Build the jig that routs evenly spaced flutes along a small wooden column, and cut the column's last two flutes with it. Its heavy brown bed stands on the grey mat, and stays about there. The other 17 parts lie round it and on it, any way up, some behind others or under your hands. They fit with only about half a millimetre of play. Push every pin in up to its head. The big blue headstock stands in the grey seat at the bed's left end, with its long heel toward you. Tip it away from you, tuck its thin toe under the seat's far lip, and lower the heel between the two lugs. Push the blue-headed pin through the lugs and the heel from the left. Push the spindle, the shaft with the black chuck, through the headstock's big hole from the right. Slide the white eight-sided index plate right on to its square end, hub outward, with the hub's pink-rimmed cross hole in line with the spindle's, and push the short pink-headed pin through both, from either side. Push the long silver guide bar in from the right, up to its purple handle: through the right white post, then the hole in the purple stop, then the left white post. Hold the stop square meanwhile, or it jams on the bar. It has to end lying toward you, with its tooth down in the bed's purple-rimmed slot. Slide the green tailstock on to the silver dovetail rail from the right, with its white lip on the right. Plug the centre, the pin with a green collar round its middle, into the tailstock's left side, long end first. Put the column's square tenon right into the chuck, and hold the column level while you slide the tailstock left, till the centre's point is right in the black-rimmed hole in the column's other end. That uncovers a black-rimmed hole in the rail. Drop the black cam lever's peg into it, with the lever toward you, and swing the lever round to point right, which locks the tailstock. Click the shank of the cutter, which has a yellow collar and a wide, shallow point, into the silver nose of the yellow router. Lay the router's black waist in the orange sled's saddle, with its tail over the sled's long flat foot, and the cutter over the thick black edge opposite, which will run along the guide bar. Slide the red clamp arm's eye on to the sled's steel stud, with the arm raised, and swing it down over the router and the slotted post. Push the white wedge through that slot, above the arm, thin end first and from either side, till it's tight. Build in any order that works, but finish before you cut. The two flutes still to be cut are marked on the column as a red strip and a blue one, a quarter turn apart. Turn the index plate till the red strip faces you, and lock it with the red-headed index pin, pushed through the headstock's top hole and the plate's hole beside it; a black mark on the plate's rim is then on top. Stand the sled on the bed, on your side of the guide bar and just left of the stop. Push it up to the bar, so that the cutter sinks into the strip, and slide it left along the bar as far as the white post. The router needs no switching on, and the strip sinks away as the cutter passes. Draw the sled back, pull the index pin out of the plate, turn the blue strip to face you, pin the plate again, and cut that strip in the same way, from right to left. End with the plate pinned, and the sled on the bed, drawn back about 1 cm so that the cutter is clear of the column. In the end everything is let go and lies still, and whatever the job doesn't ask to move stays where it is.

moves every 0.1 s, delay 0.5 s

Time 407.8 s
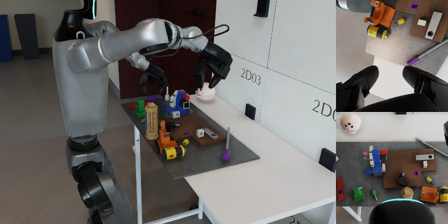C524 R528576468481597484578525558033e489531426 L483619573492594468588522542055e441551553

R500500500500500500505 L499512497
R500500500500500500505 L499509498
R500500500500500500505 L500507498
R500500500500500500505 L500508498
R500500500500500500505 L500509497
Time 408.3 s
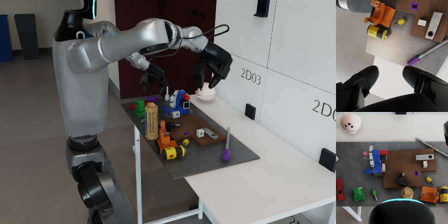C524 R528576468481597484578525558033e489531426 L483620573491594468588522541055e441551553

R500500500500500500505 L500508498
R500500500500500500505 L500506499
R500500500500500500505 L499505499
R500500500500500500505 L499503500500499500460
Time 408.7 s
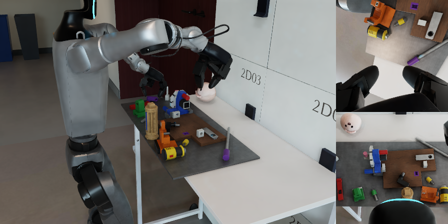C524 R528576468481597484578525558033e489531426 L482624572491594468588522542055e442553552

R500500500500500500505 L500502499500500500460
R500500500500500500505 L500501499500500500460
R500500500500500500505 L499501500500500500460
R500500500500500500505 L499501499500500500460
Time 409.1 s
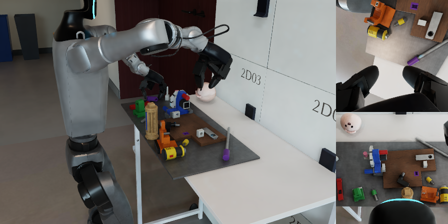C524 R528576468481597484578525558033e489531426 L482626571491594468588522542055e442555552

R500500500500500500505 L499501500500500500460
R500500500500500500505
R500500500500500500505
R500500500500500500505
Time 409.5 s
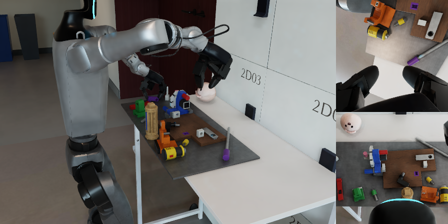C524 R528576468481597484578525558033e489531426 L482626571492594468588522542047e442555552

R500500500500500500505
R500500500500500500505 L497492505
R500500500500500500505 L495482510
R500500500500500500505 L498471505499494501490
R500500500500500500505 L504464497500489500490
R500500500500500500505 L506468488499482501490
R500500500500500500505 L506475484499479502490
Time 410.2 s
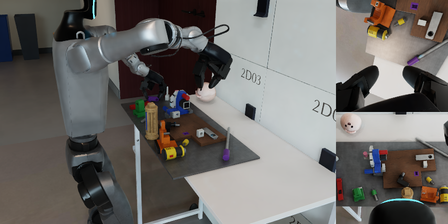C524 R528576468481597484578525558033e489531426 L482626571492594468588522543047e442554552

R500500500500500500505 L507485482499478501490
R500500500500500500505 L509491483499477500490
R500500500500500500505 L510496483499478500490
R500500500500500500505 L513496483500478499490
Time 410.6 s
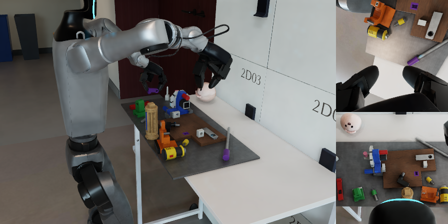C524 R528576468481597484578525558033e489531426 L483614573497594467582521553047e440547553

R500500500500500500505 L513503483500478499490
R500500500500500500505 L513510483500478499490
R500500500500500500505 L509509489500485499490
R500500500500500500505 L507507494500489499490
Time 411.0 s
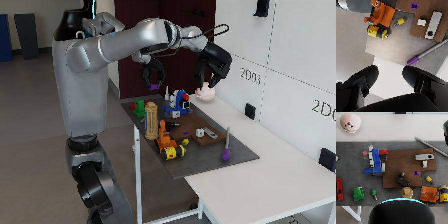C524 R528576468481597484578525558033e489531426 L484611568503594467567523571047e441543552

R500500500500500500505 L506507496500492498490
R500500500500500500505 L506510495500493499490
R500500500500500500505 L506508496500494498490
R500500500500500500505 L507506496500496498490e501513498
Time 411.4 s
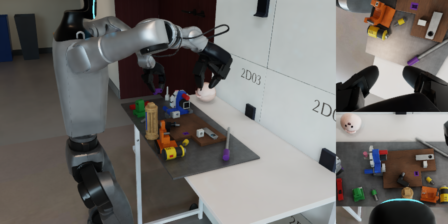C524 R528576468481597484578525558033e489531426 L488614562511594469548523585047e447546550

R500500500500500500505 L506505497500496498490e500513499
R500500500500500500505 L508503497501497498490
R500500500500500500505 L509501498502497498490
R500500500500500500505 L507502497
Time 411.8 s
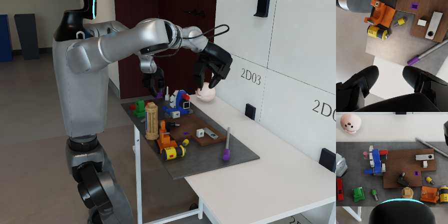C524 R528576468481597484578525558033e489531426 L488618561514594470538523590047e450550549

R500500500500500500505 L504501498
R500500500500500500505 L503499499
R500500500500500500505 L503498499
R500500500500500500505 L503498499
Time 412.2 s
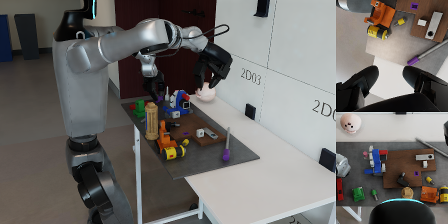C524 R528576468481597484578525558033e489531426 L489621560517594471533523592047e450554548

R500500500500500500505 L503498499
R500500500500500500505 L503498499
R500500500500500500505 L502498499
R500500500500500500505 L502498500
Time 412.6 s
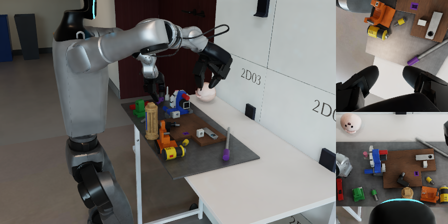C524 R528576468481597484578525558033e489531426 L490622559517594472532522592047e451556547

R500500500500500500505 L502498500
R500500500500500500505 L501498500
R500500500500500500505
R500500500500500500505
R500500500500500500505
R500500500500500500505
R500500500500500500505 L499504501
R500500500500500500505 L498507502500499501490
R500500500500500500505 L497509502
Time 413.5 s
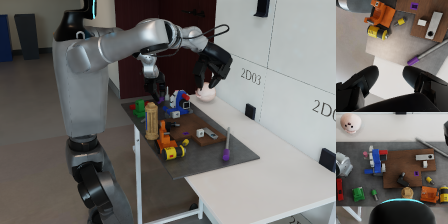C524 R528576468481597484578525558034e489531426 L491622559518594472532522592047e451555547

R500500500500500500505 L496510502
R500500500500500500505 L495511503
R500500500500500500505 L496510502e496511500
R500500500500500500505 L496509501e496511500
R500500500500500500505 L499506500
R500500500500500500505 L500503501
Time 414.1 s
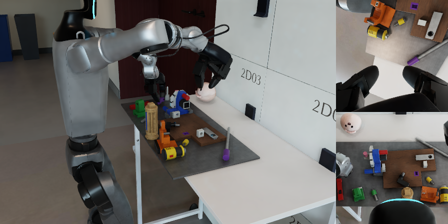C524 R528576468481597484578525558034e489531426 L491623559518594472532522592047e451556547

R500500500500500500505 L499504500
R500500500500500500505 L498504500
R500500500500500500505 L498503500
R500500500500500500505 L498503500
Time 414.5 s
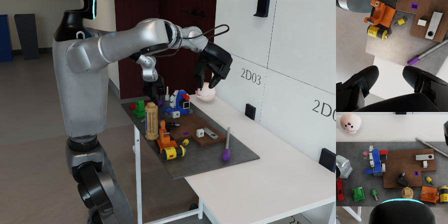C524 R528576468481597484578525558034e489531426 L489625560517594472531522592047e450559547

R500500500500500500505 L497503500
R500500500500500500505 L498502500
R500500500500500500505 L498502500
R500500500500500500505 L498502500
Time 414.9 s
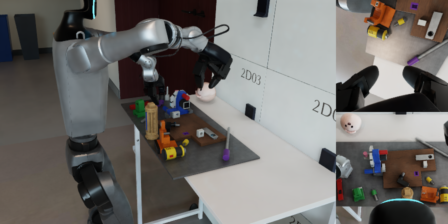C524 R528576468481597484578525558034e489531426 L490626560518594472532521592047e451559547

R500500500500500500505 L498502500
R500500500500500500505 L498502500
R500500500500500500505 L498502500
R500500500500500500505 L498502500
R500500500500500500505 L498502500
R500500500500500500505 L498502500
R500500500500500500505 L498502500
R500500500500500500505 L498502500500500501515
R500500500500500500505 L498502500500500501515
R500500500500500500505 L498502500500500501513
R500500500500500500505 L499501500500500500509
R500500500500500500505 L500500500500500500507
R500500500500500500505 L500500500500500500506
R500500500500500500505 L500500500500500500506
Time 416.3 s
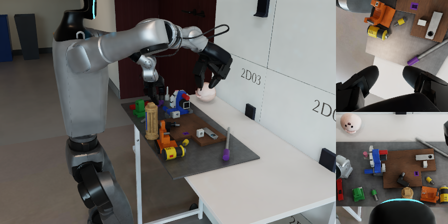C524 R528576468481597484578525558034e489531426 L490626560517594472532522592048e451560547

R500500500500500500505 L500500500500500500506
R500500500500500500505 L499493502500500500505
R500500500500500500505 L498486504500500500505
R500500500500500500505 L497480505500500500505
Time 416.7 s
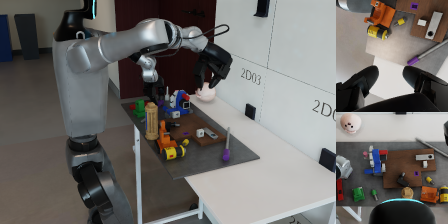C524 R528576468481597484578525558034e489531426 L489626560517594472531522592051e450560547

R500500500500500500505 L499477504499500500505
R500500500500500500505 L501483502499501499505
R500500500500500500505 L502491499499501499505
R500500500500500500505 L503496498500500499505
R500500500500500500505 L503496499
R500500500500500500505 L503496499
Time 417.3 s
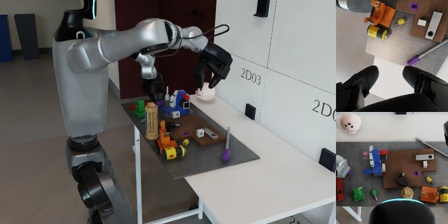C524 R528576468481597484578524558034e489531426 L488623562517595472531522593052e449557548

R500500500500500500505 L503496499
R500500500500500500505 L503496500
R500500500500500500505 L502497500
R500500500500500500505 L501498500
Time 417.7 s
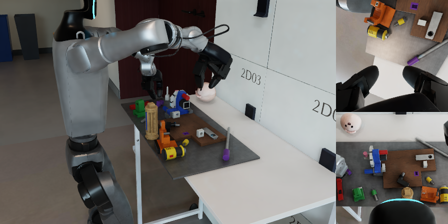C524 R528576468481597484578524558034e489531426 L487620562516594472531522592053e448555549

R500500500500500500505
R500500500500500500505
R500500500500500500505
R500500500500500500505 L501498500502508499500
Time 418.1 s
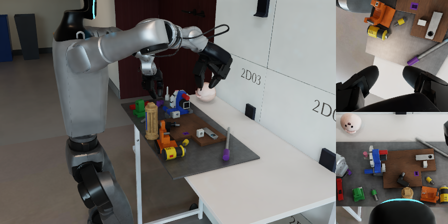C524 R528576468481597484578524558034e489531426 L488620562517594472531522592053e448555549

R500500500500500500505 L501496500504516499500
R500500500500500500505 L501495500506522499500
R500500500500500500505 L501496498506523500500
R500500500500500500505 L501497498506523500496
R500500500500500500505 L501498498506523499500
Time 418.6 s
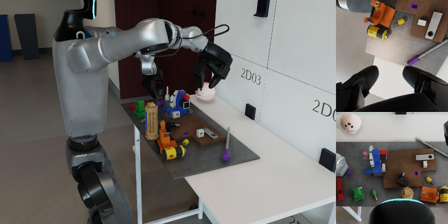C524 R528576468481597484578524558034e489531426 L488619562517594472532522592053e448554549

R500500500500500500505 L501499498506523499500
R500500500500500500505 L501500498506524499500
R500500500500500500505 L501500497506524499500
R500500500500500500505 L501501498506524499500
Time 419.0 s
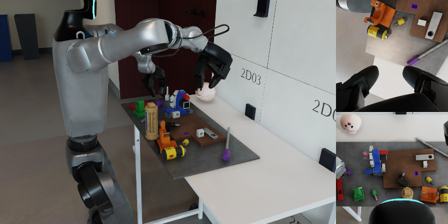C524 R528576468481597484578524558034e489531426 L488617562512596474552516584053e446552551

R500500500500500500505 L501501497506523500500
R500500500500500500505 L501502498506523500500
R500500500500500500505 L501502498506523500495
R500500500500500500505 L500502497506524499495
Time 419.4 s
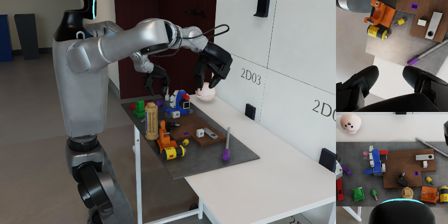C524 R528576468481597484578524558034e489531426 L489616562507597479574509566053e443550552

R500500500500500500505 L500501497506524499494
R500500500500500500505 L500501498506523500500
R500500500500500500505 L501503498506523500495
R500500500500500500505 L501503499506523500500
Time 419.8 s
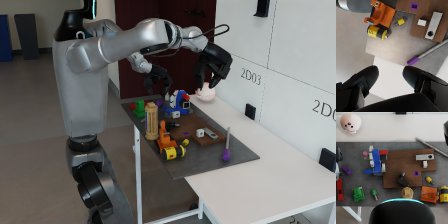C524 R528576468481597484578524558034e489531426 L489616561503599484589505545052e441549553

R500500500500500500505 L500504500506523500500
R500500500500500500505 L498506499506523500500
R500500500500500500505 L498507500506522500500
R500500500500500500505 L498509499506523500500
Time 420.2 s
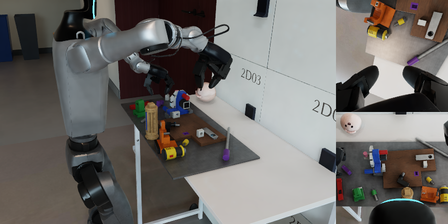C524 R528576468481597484578524558034e489531426 L490616560501599489597501523048e440548553

R500500500500500500505 L498509498506523500500
R500500500500500500505 L498510499506523500500
R500500500500500500505 L497508499504515501500
R500500500500500500505 L497506501502507502500
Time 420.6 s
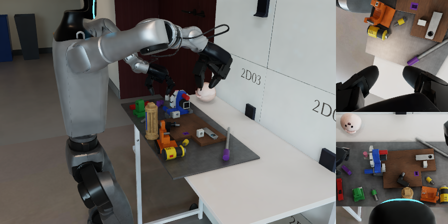C524 R528576468481597484578524558034e489531426 L490616560501600496600499496046e440549553

R500500500500500500505 L497504501
R500500500500500500505 L497503501
R500500500500500500505 L497503500
R500500500500500500505 L497504500
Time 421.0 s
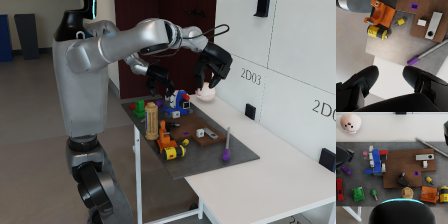C524 R528576468481597485578524558034e489531426 L491618560502600502595498470046e441550553

R500500500500500500505 L498503500
R500500500500500500505 L498502501
R500500500500500500505
R500500500500500500505
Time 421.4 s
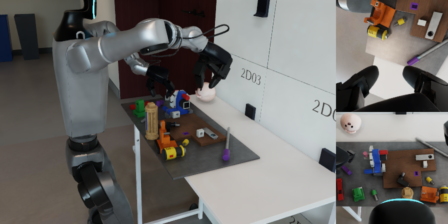C524 R528576468481597485578524558034e489531426 L491619560502600503594499467046e442551552

R500500500500500500505
R500500500500500500505
R500500500500500500505
R500500500500500500505 L500506500
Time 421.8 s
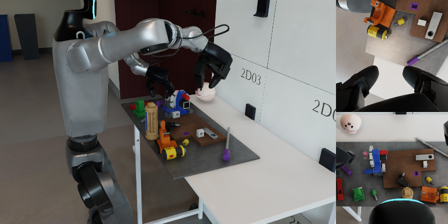C524 R528576468481597485578524558034e489531426 L490619560501600503594500467046e442551552

R500500500500500500505 L500511501
R500500500500500500505 L501510501
R500500500500500500505 L502506502
R500500500500500500505 L502505501
R500500500500500500505 L502506501
R500500500500500500505 L502505501
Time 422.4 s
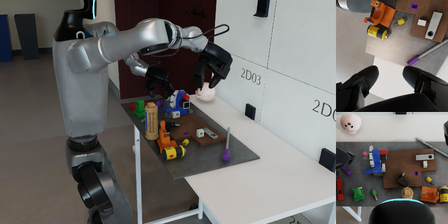C524 R528576468481597485578524558034e489531426 L489622560499600504594502466046e442552552

R500500500500500500505 L502505501
R500500500500500500505 L502505501
R500500500500500500505 L502503500500499498482
R500500500500500500505 L503500500500499498482
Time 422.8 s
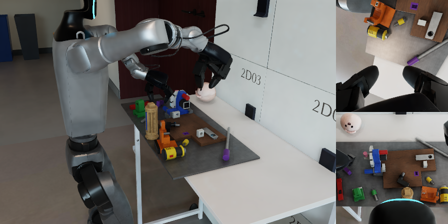C524 R528576468481597485578524558034e489531426 L489624560499600504594502466046e443555552

R500500500500500500505 L503498500500499498486
R500500500500500500505 L502498500500499499495
R500500500500500500505 L502498499
R500500500500500500505 L502498499
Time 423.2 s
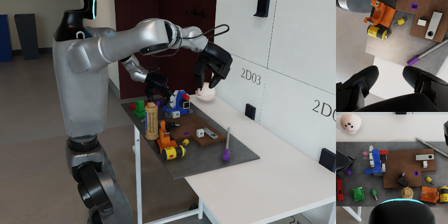C524 R528576468481597485578524558034e489531426 L489627560499600504594502466043e444557551

R500500500500500500505 L502498500
R500500500500500500505 L502498501500500499473
R500500500500500500505 L501498501500500499473
R500500500500500500505 L501498501500500499481
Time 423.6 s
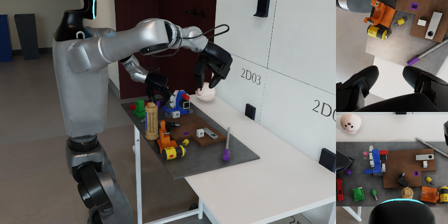C524 R528576468481597485578524558034e489531426 L489627560500600504594501467029e444558551

R500500500500500500505 L501499501500500499491
R500500500500500500505 L501500500500500500491
R500500500500500500505 L500500500500500500491
R500500500500500500505
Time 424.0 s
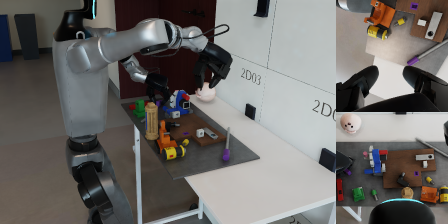C524 R528576468481597485578524558034e489531426 L489627560500600504594501467016e444557551

R500500500500500500505
R500500500500500500505
R500500500500500500505
R500500500500500500505 L500490500
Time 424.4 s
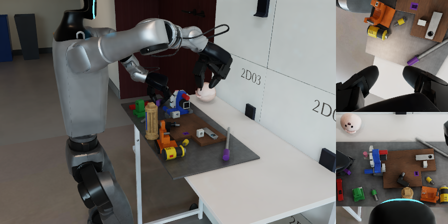C524 R528576468481597485578524558034e489531426 L489627561501600504594500467012e444557551

R500500500500500500505 L500479500
R500500500500500500505 L503466490501503500491
R500500500500500500505 L504463478501507500491
R500500500500500500505 L502477479501507501491
R500500500500500500505 L498494487500504502491
R500500500500500500505 L497503496
R500500500500500500505 L499501498
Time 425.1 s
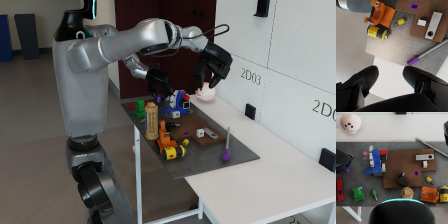C524 R528576468481597485578524558034e489531426 L491621561503600504595499468012e443553552

R500500500500500500505
R500500500500500500505
R500500500500500500505
hold
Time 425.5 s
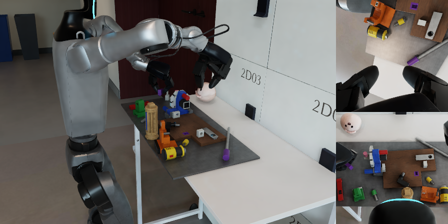C524 R528576468481597485578524558034e489531426 L492613556503600504593499463012e441546553

L505483487501505499491
L510465475502509499491
L514458463503512498491
L513464458503513499491
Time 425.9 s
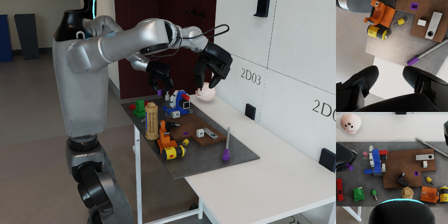C524 R528576468481597485578524558034e489531426 L492613556503600505593499462012e441545553

L513479456502514499491
L516487457502514498491
L515494460502513498491
L517494462503512497491
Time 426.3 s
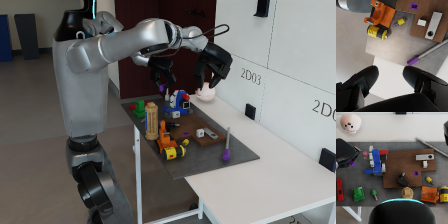C524 R528576468481597485578524558034e489531426 L495603549506600507589498455012e440541552

L517496461503512496491
L518497459503513496491
L518497460503513496491
L519498460503513496491
